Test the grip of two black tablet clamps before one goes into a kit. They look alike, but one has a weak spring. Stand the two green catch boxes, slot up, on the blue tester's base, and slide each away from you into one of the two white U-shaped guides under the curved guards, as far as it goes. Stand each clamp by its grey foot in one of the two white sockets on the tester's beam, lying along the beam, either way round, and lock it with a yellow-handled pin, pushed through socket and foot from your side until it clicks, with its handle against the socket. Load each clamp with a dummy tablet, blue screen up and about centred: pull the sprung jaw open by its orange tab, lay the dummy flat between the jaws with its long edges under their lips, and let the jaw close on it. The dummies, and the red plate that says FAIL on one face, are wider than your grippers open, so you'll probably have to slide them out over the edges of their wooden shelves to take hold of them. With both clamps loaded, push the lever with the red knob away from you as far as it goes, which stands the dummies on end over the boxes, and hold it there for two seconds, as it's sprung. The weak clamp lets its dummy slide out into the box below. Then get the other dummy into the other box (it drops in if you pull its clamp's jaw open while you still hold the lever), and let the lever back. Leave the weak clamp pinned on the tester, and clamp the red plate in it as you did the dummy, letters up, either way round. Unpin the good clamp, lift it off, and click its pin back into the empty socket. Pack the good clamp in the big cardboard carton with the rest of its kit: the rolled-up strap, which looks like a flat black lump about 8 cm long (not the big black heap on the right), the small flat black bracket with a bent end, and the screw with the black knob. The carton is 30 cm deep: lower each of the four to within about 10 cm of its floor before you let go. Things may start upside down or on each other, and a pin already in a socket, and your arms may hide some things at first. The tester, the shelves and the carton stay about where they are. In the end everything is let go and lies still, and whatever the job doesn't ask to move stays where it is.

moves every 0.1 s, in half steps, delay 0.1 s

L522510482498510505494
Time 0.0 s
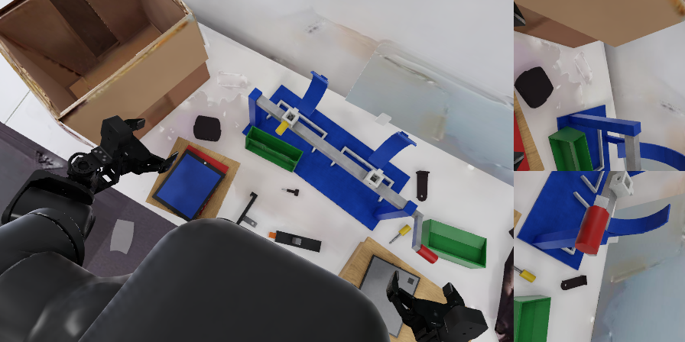C579 R596691234517558580598502479108e529632131 L451691312557557559572501431107e402633198

L544520463497518511494
L556524452495522512500e448476525
L537516467497516506500e447474528
L537518462497518506494
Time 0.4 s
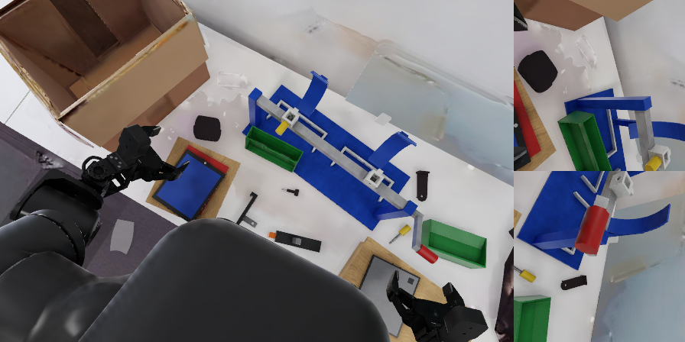C579 R596691234517558580598502479107e529632131 L458694306559562552564504424102e397631201

L547524457496520509494
L556526452494522510495
L539514470497514506500e478496527
L539512470499514507494e480500531
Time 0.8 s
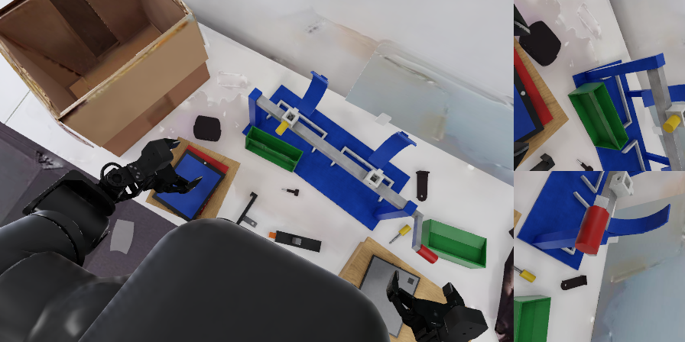C579 R596691234517558580598502479107e529632131 L467699298560567543554505416096e392629206

L546520460497520511494
L558522451496524509500
L541512471498516505500
L539514470497514506494
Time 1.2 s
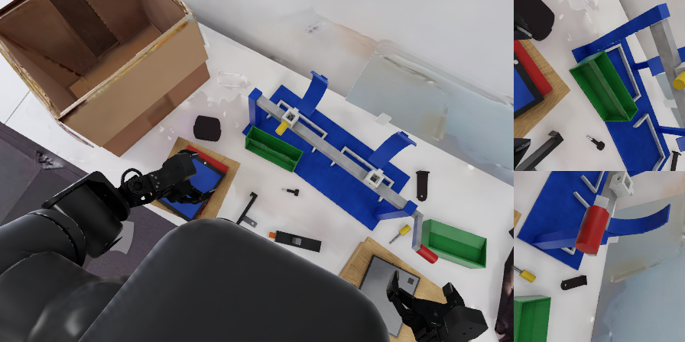C579 R596691234517558580598502479107e529632131 L475703290561572534542507410091e389630212

L546520462497520511494
L557520454497524511495
L541510471498516505500
L543512470498514505494
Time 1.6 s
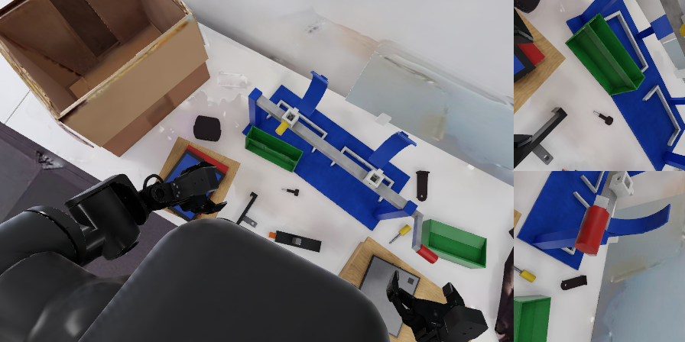C579 R596691234517558580598502479107e529632131 L483707283559577524530507405085e389634219

L546520462498520510494
L556522452496524509495
L537514471497514506500
L539514470497514506494
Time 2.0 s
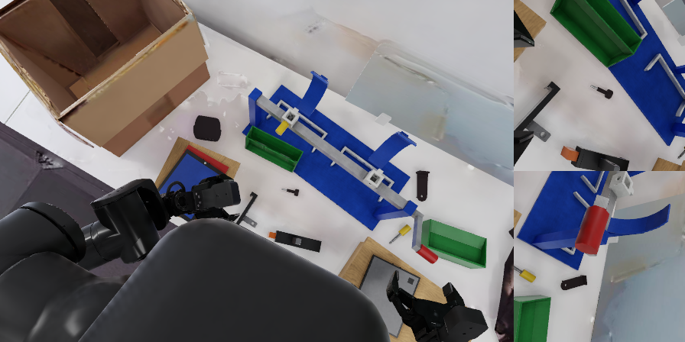C579 R596691234517558580598502479107e529632131 L492711275556581515517507402079e393640227

L547520464497520511494
L557522454497524511500
L540514472498516505500
L540514470498516505493
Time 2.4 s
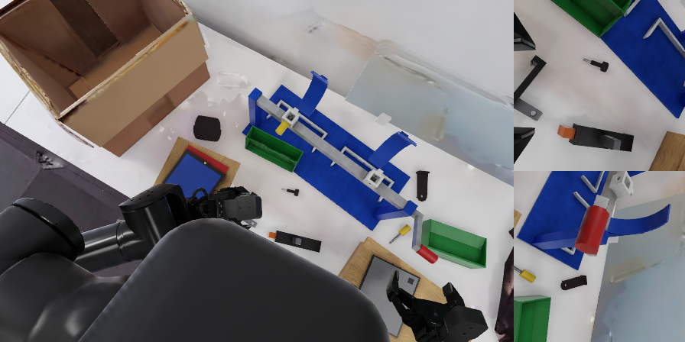C579 R596691234517558580598502479107e529632131 L500715268552585506504505400074e399646234

L546522462498518510493
L554520458496520509500
L540514472497516506500
L533510480498512505494
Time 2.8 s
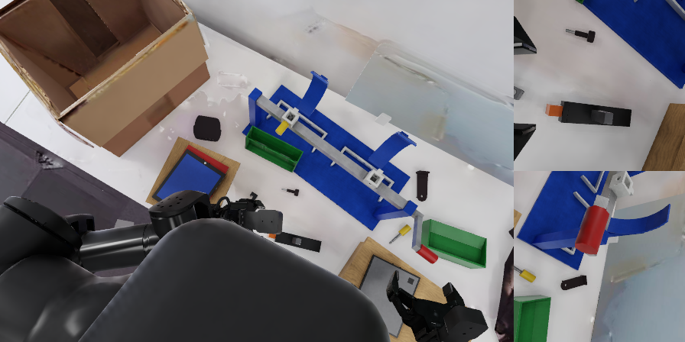C579 R596691234517558580598502479107e529632131 L508719260547588498492502400068e408651240

L527512479499512507494
L527510479500512504500
L523508483500510504500
L519508488500506504500
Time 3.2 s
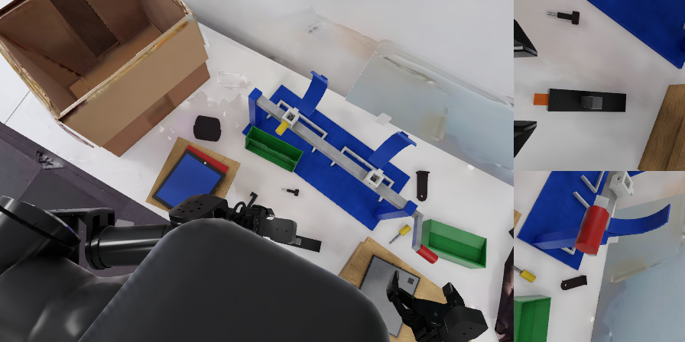C579 R596691234517558580598502479107e529632131 L514721256543590494484501401063e414654244

L516506492499506503500
L511504492
L511504494501504502500
L511504492499504503500
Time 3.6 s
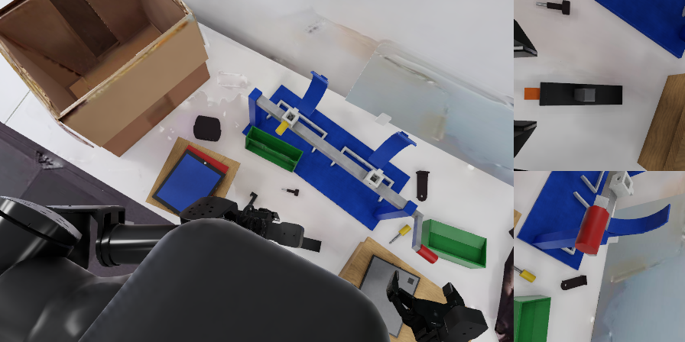C579 R596691234517558580598502479107e529632131 L516722254541591492480500402063e418655246

L510504493499504503500
L509502495e512504493
L505502497e507502492
L503502496
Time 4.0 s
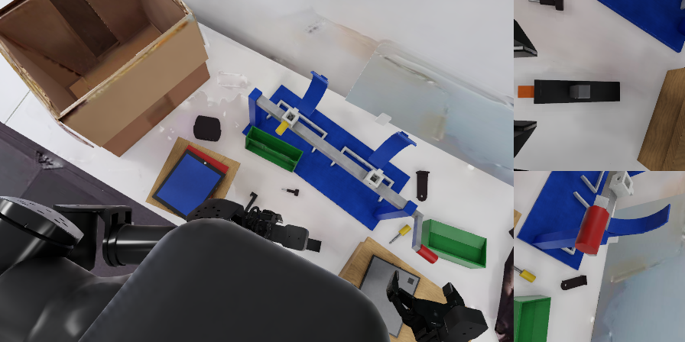C579 R596691234517558580598502479107e529632131 L518723253539592491478500402063e421656247

hold
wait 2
L508518498
L516536496
L515542494
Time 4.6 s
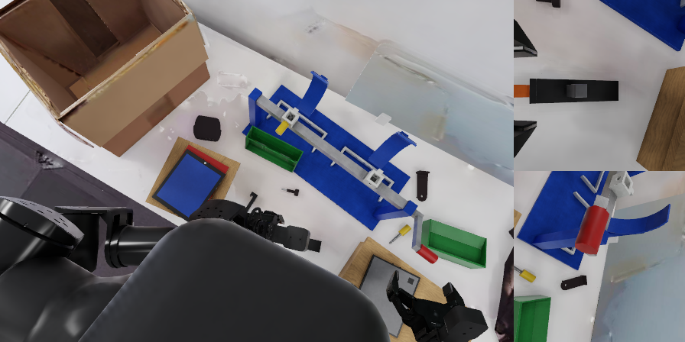C579 R596691234517558580598502479107e529632131 L519725252540591491478500402063e422656246

L512536496
L507528496
L504516498
L504512498
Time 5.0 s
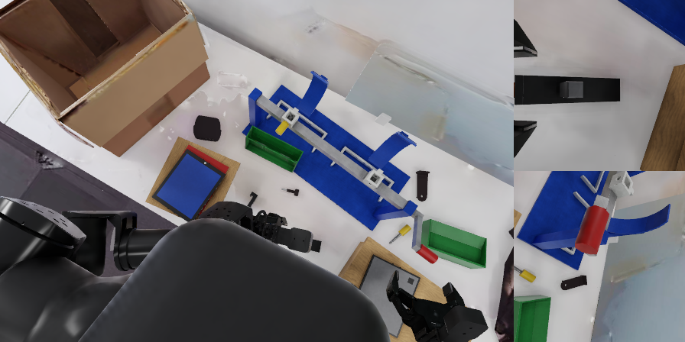C579 R596691234517558580598502479107e529632131 L521732251539592491478500402063e425657244

L506514499
L505514497
L506512499
L506512499
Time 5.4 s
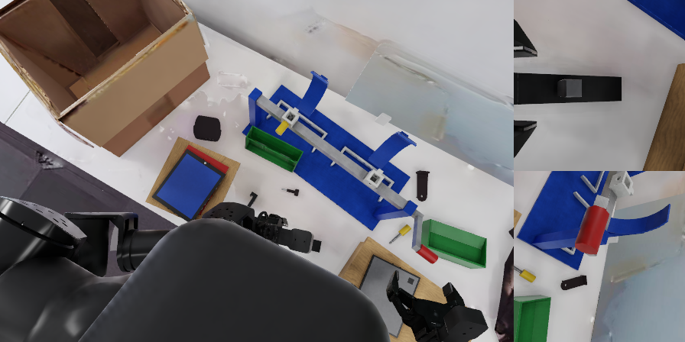C579 R596691234517558580598502479107e529632131 L522735251539592491478499402063e426657243

L506512499
L504510500
L504504500
Le502500512
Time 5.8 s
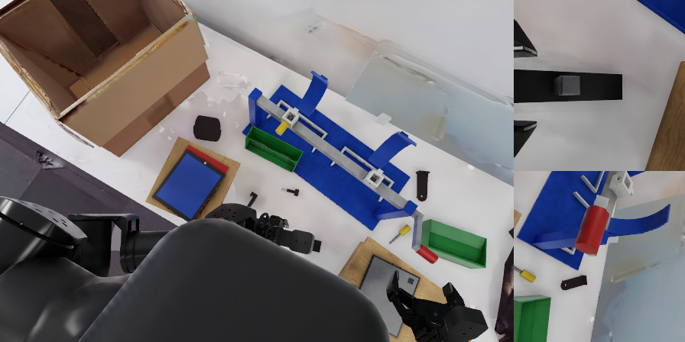C579 R596691234517558580598502479107e529632131 L523737250539592490478499402063e427657243

L504498503500500500460e502500512
L498500505501500502460
L499500503500500500460
L498500501500500500468
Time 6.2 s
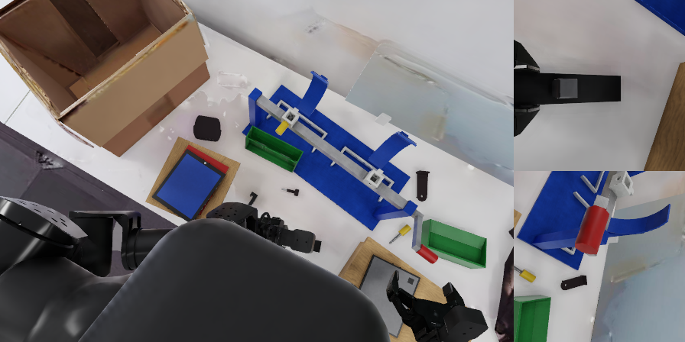C579 R596691234517558580598502479107e529632131 L524737251539591490478499402031e427657244

L498500501500500500469
L499500503500500500469
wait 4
R475460491494492492490 L499456503506502499490
R449422481488484486490 L501412506510502497490
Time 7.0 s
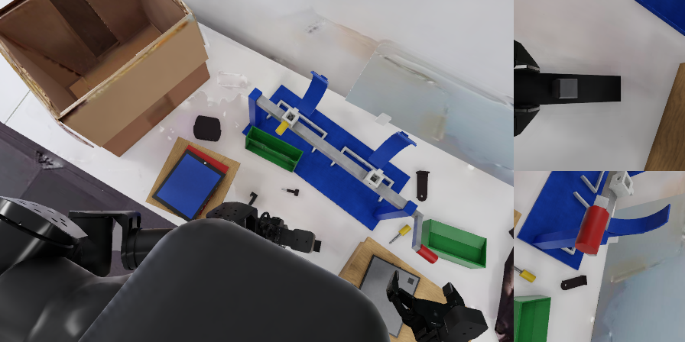C579 R595690234516559579598501480106e529630130 L523736251539592491478499402031e427657244

R439408483484478483483e527406431 L515410510519504490490
R439416487483474482489e549400434 L517432518531508486490
R439436505483468482485 L508456516532508488490
R449456518483468482490 L509462518532508488490
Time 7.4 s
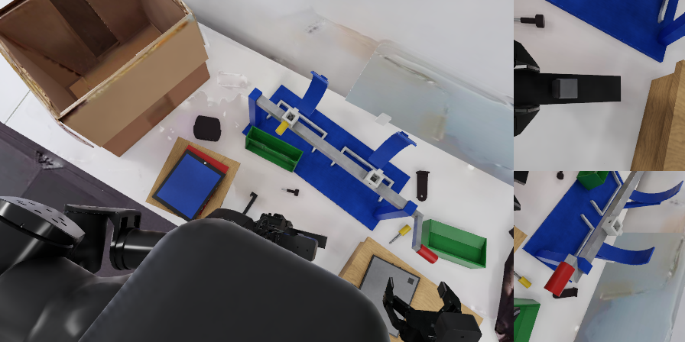C579 R583673232511565575599487496088e535616119 L525721255545589505476517404031e423656246

R454468533485468481486 L509466518535508488490
R454476540486468482491 L511466517535508488490
R455482548487466484487 L512468514532508488490
R458486554489466483491 L511468517534508487490e482496496
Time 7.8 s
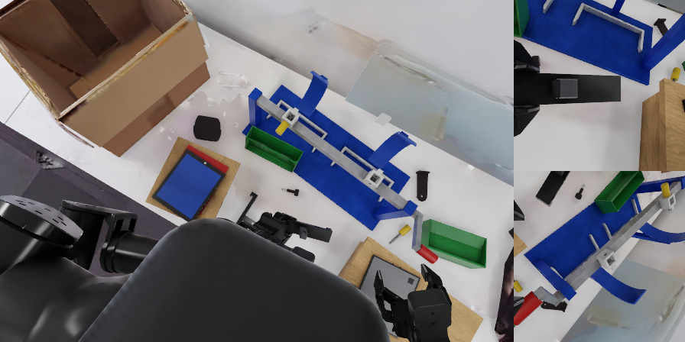C579 R575668237504573568595475520072e553614120 L527714260553581525474543413031e420655247

R463490558489466483488 L509468518534508487490
R464494560492462484492 L507472512533508489490
R480492540497478490495 L504486507520506494490
R492494515501492497500
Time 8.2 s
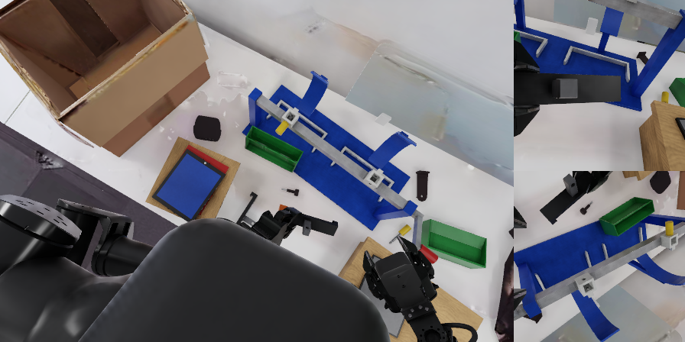C579 R568667248497578563584468543059e577620132 L529707264561569539475564427031e417655248

R496498502
hold
hold
hold
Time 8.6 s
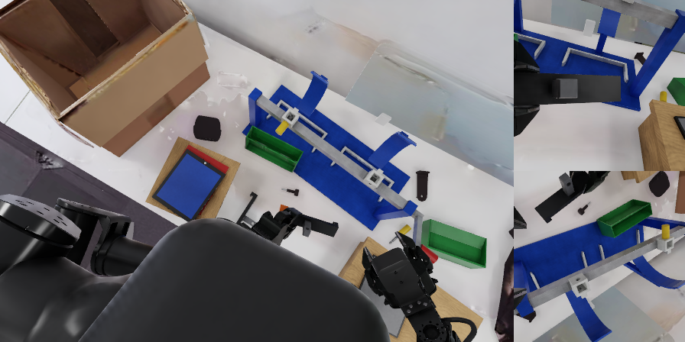C579 R567666249496578563583468545059e581621135 L529707264562568540475565428031e417654248

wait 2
R495510516496494497473 L503488510513502495490
R489520535494490494473 L509478520528504490490
R489522547495486491482 L509478522533506489490
R485520549496486493495 L509480520533508489490
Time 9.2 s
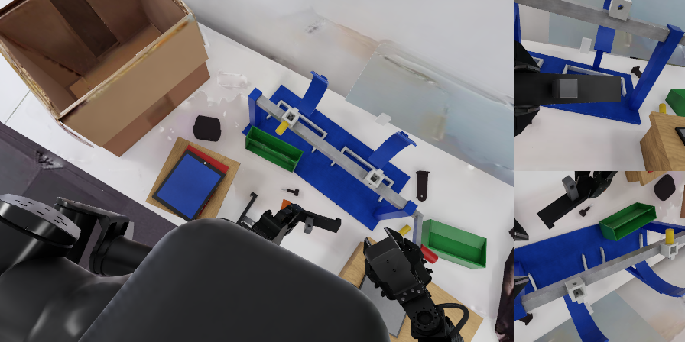C579 R566669253495580560580467550034e587623142 L530704267566559547477575438031e416654249

R485520549495484491500 L509478522533508489490
R483518550494482489500 L508480523533506489490
R480512547492478489500 L509478522535506488490
R477506546491474487500 L508480523535506488490
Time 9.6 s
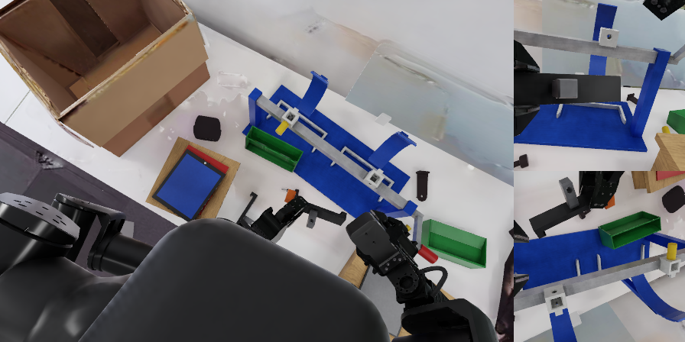C579 R562674261493583555572466561032e596626160 L533698272573539556482590460031e416654250

R478496543491470482500 L508480523533508489490
R477492537491470482500 L509480525533508489490
R477490537491470482500 L509478525535506488490
R476492535489470483500 L509478525535506488490
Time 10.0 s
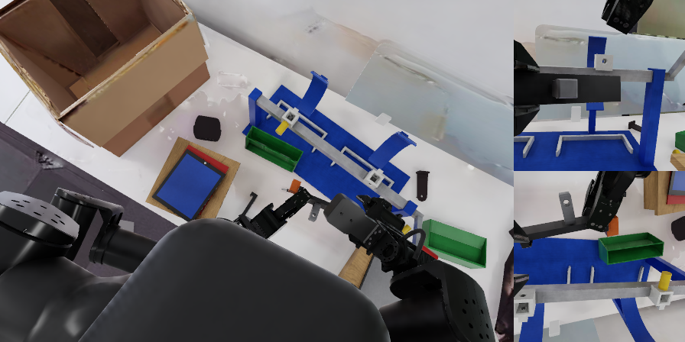C579 R557675268492589545554466577032e604623180 L534693277578518559490598485032e416653253

R486492525496482488500 L512476523533506489490
R498494513502496495500 L512474523535506488490
R501500502 L509486513519504492490e507504496
L507492512515502494490e507504496
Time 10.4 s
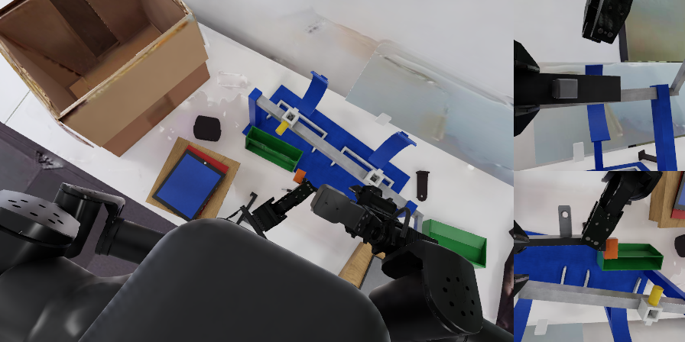C579 R555674271493591541544466583032e607619191 L536688281582497557497600508032e418654255

L506484515520502491490
L506486515521502493490
L506490511512502496490
L505490509510502497490
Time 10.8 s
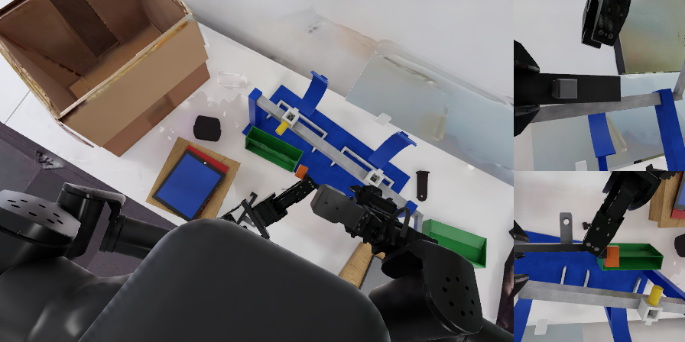C579 R554674272493591541544466583032e607620191 L537686283583487555502598520032e420654256

L506488511513502495490
L504490512513500495490
L506488511512500496490
L506488511512502496490
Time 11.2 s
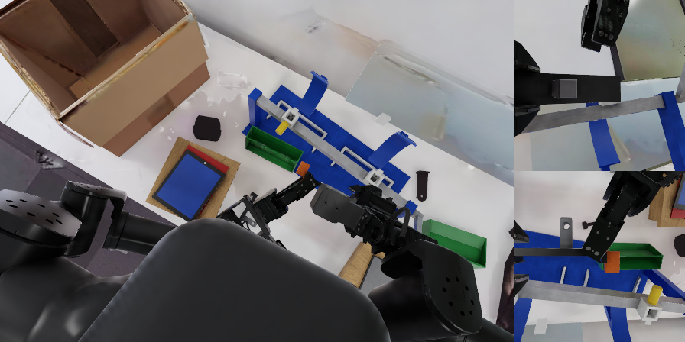C579 R554674272493591542544466583032e607620191 L538684285583480552505596529032e421654257

Re496508493 L506490511511502494490
Re496508493 L504494507505500497490
R498504496 L502496504
L501496502
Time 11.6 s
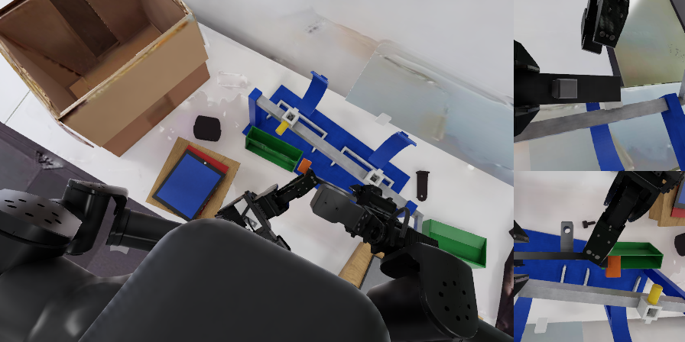C579 R555674272493590542544465583032e606621191 L538683286583476550507594533031e422654257

L501496502
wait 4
R499522507
R499540514
R498544513
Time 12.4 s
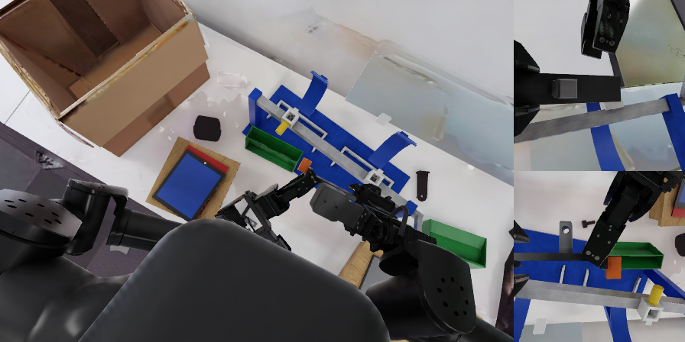C579 R555676273493590542544465583032e606621191 L538683286583476550507594533031e422654257

R498536508
R497520504
R498516505
R498518508
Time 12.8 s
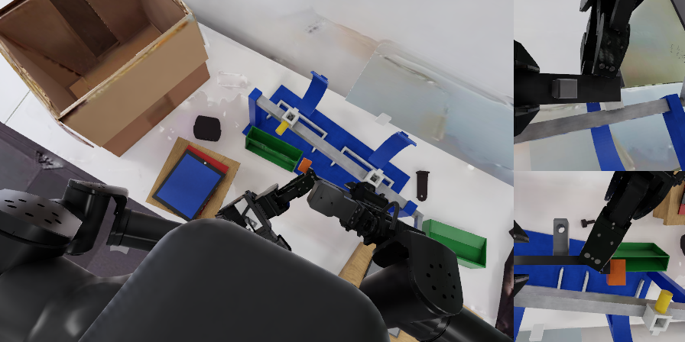C579 R554682275493591542544466583032e604624191 L538683286583476550508594533031e422654257

R497518506
R496514505
R498512505
R498512505
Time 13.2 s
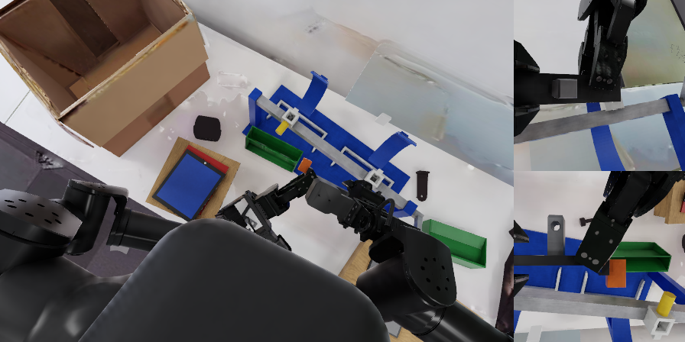C579 R554685276493591542544466583032e603625191 L538683286583476550508594533031e422654257

R497512504
R497512504
R499508503
R498504501
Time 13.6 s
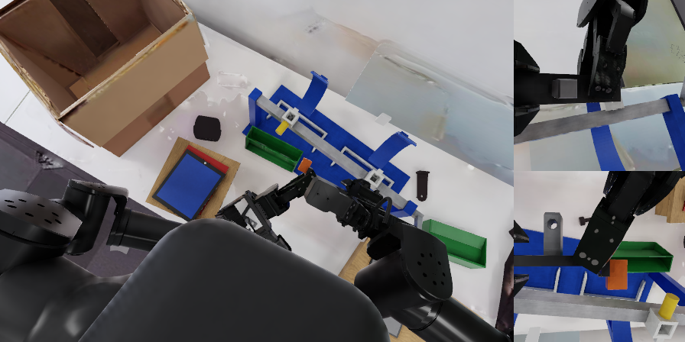C579 R554687277493591542544466583032e603626191 L538683286583476550508594533031e422654257

hold
R498502501498500501468
R498502501498500501468
R498500501500498500480e495508496
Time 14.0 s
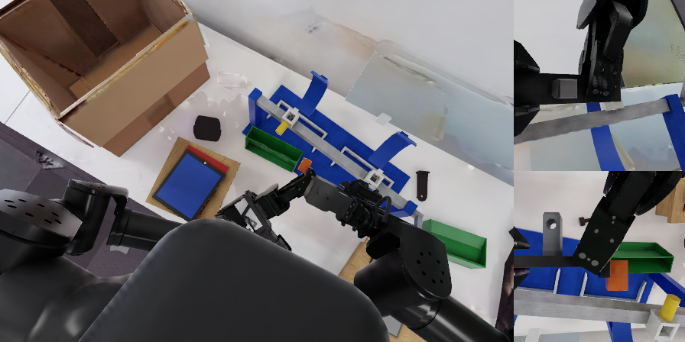C579 R554688277493591541545466583015e602627191 L538683286583476550508594533032e422654257

R497500499500498500490e494508494
R496502497500500500490
R496502497500500500490
R496502497
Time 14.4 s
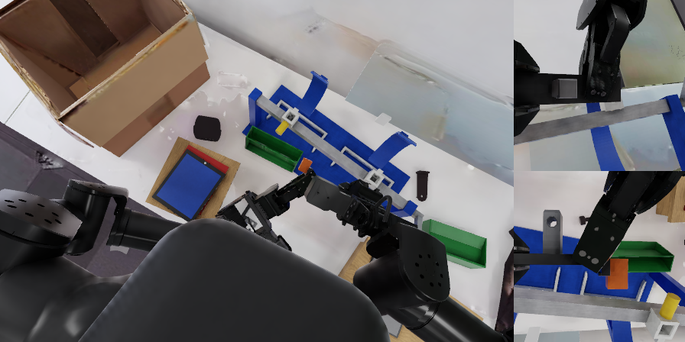C579 R554687278493591541544466583010e602627191 L538683286583475550508594533032e422654257

R496500497
R496500497
R496502497
R496502497
R496502497
R496502497
R496502497
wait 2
L500500500500500500540
L500500500500500500540
L500500500500500500535
R503496505 L500500500500500500515
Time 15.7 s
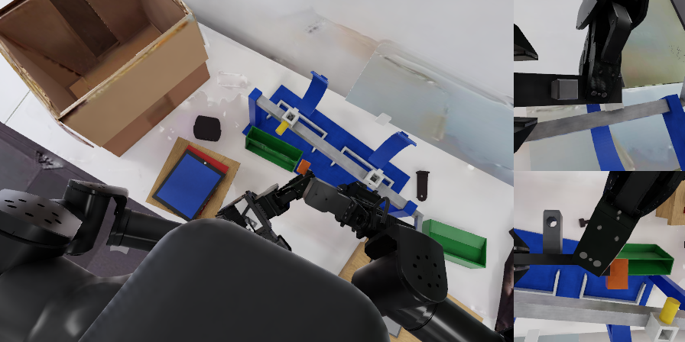C579 R553688277493591541544466583010e602628191 L538683286583475550508594534068e422654257

R502496504
R504496503
R504498503
R504498503
R504498503 L475508484
R504498503 L450516470
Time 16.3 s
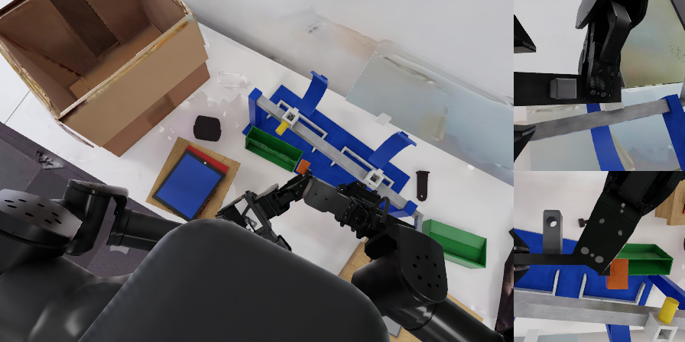C579 R553688277492591541544466583010e602628191 L538683286583475550508594534070e422654257

R504498503 L446522467
R526482498513504491490 L443520478490498507495
R550466492526506484490 L434518490481496512495
R535478488517502489490 L455512492486498507500
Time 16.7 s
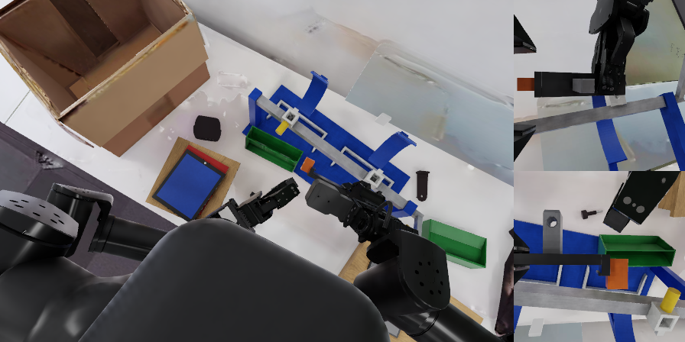C579 R557685277497588548544458580010e602626188 L527686282583479552505595530068e414652255

R534480487517502489490 L478504514482498509489
R547464491527504483490 L484500538473496517489
R555464484528506481490 L487494527446500488493
R552466484528506481490e500480436 L499488507424504450500
